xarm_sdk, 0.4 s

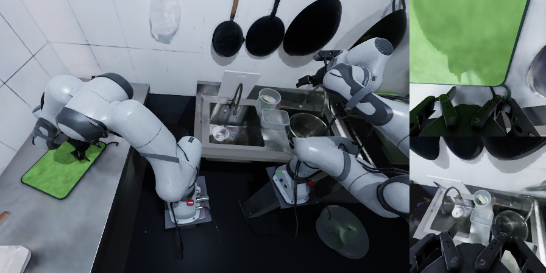R 348 -366 725, 50 -1 -87, -1 -100 1, 88. L 280 782 357, -15 -23 -96, 88 -48 -3, 88. Camera -259 311 1274, 53 -16 -83, -17 -98 8
right.set_servo_cartesian([347.9, -365.5, 724.9, 179.4, -29.8, -0.4])
right.set_gripper_position(850)
left.set_servo_cartesian([280.4, 782.2, 356.6, -178.4, 15.9, 61.9])
left.set_gripper_position(850)

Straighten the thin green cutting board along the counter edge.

left.set_servo_cartesian([277.5, 844.2, 376.9, -180.2, 8.7, 61.3])
